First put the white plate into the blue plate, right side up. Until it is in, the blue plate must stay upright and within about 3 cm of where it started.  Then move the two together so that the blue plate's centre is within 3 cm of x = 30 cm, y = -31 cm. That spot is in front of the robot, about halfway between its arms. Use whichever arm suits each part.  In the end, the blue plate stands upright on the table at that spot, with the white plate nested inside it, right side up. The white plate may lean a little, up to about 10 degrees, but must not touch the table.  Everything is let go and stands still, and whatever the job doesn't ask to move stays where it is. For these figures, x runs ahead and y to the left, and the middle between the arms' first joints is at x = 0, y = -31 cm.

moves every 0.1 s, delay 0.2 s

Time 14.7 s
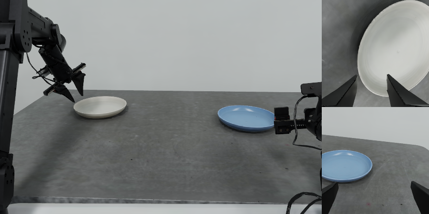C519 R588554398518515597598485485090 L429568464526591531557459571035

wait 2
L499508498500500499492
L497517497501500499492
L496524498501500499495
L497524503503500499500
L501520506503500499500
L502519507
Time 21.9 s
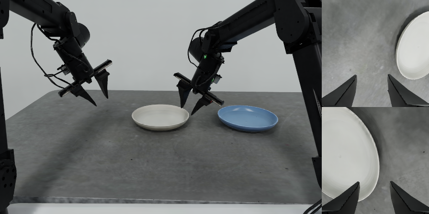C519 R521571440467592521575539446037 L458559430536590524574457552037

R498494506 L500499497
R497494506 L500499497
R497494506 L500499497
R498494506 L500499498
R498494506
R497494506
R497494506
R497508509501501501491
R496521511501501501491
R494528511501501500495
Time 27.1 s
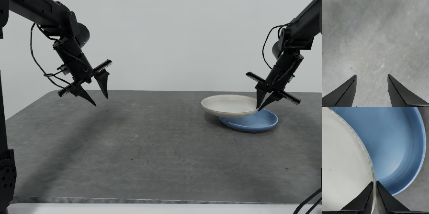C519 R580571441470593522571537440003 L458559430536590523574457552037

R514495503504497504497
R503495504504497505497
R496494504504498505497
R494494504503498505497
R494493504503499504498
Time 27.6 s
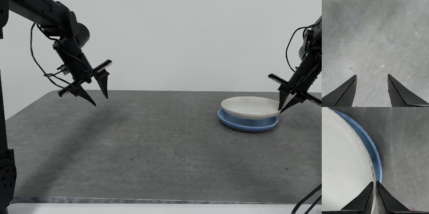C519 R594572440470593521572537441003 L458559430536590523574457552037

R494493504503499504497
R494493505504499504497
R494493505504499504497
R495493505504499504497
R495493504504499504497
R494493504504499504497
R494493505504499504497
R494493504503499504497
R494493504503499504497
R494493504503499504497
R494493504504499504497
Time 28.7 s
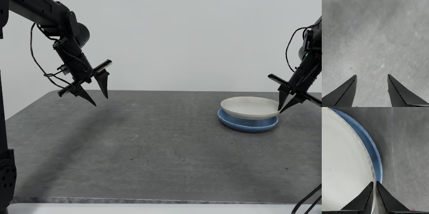C519 R594572440470593521572537441003 L458559430536590523574457552037

R494493505504499504498
R496494504503499503498
R496494503503499503497
R496494503503499503498
R495503502503499502497
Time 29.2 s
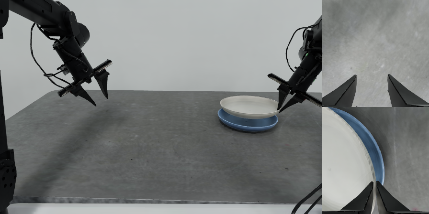C519 R593572440468592522572538442003 L458559430536590523574457552037

R494511500502499502497
R495514500502500502498
R497512502503500502497
R497508503503500502497
R497504503502500502497
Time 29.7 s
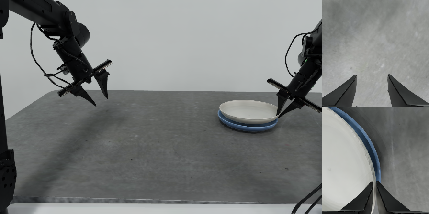C519 R593577439468592522572539442003 L458559430536590523574457552037

R497501502502499502523
R497500502502500502524
R497500501501500502516
R497499500
R497499500
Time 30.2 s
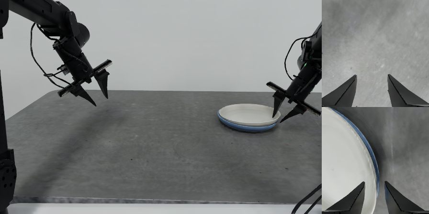C519 R593579440468592524572540443025 L458559430536590523574457552037

R498499500
R498499500
R498499500
R497499500
R497499500
R498500500
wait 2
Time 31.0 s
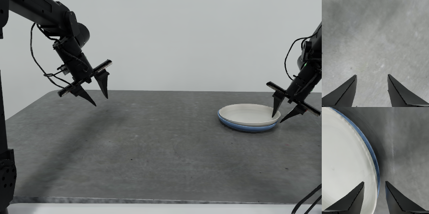C519 R593579440468592524572540443025 L458559430536590523574457552037

hold
hold
hold
hold
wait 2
R499507500503500505500
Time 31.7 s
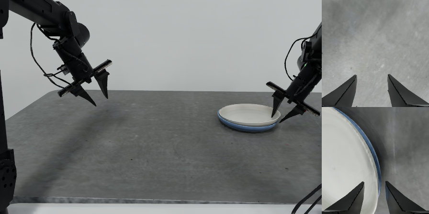C519 R592579440467591524571541443025 L458559430536590523574457552037

R498514501507500509500
R499512502507500508500
R500507504506499505500
R499503503504499502474
R499502501501499501474
R502503499499500498487
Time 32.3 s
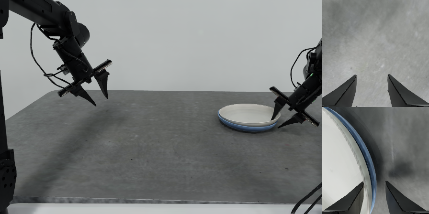C519 R592583440457585531565553446020 L458559430536590523574457552037

R503503498499500498487
R503503498499500498487
R502503498
R502503498
R503503498
R503503498
R502503498
R502503498
R502502498
R502503498
R502503498
R503503498
R503503498
R502503498
R502502498
R501497498
R500492497
R490487490
R480482485
R465486478
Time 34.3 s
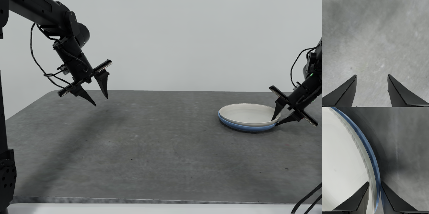C519 R591582440458585531566553446014 L458559430536590523574457552037

R456492473
R453496472
R454496474
R455496474
R455496474
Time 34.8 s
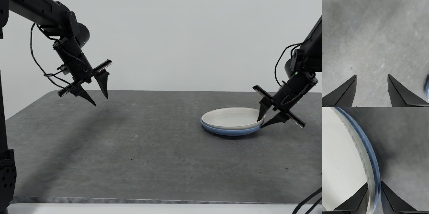C519 R572578427458586529567551446013 L458559430536590523574457552037

R455496474
R455496475
R455496475
R455496475
R455496475
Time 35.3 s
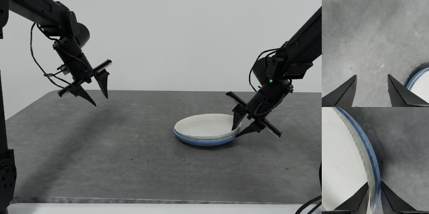C519 R549579412459586529568550447013 L458559430536590523574457552037

R454496475
R462500480502502501490
R469504484502503501490
R481507492502503500490
R490510497
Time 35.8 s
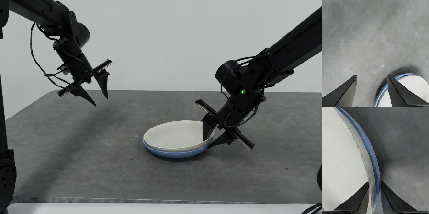C519 R528579398458586529569551448013 L458559430536590523574457552037

R498509500
R502508500
R504506500
R504504500
R505503500
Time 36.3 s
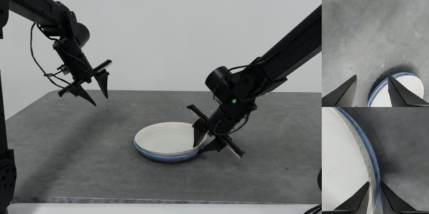C519 R523582397457585531566553447013 L458559430536590523574457552037

R505503500
R505503500
R505503500
R505503500
R505503500
R504502500
R504503500
R504502500
R504502501
R504502500
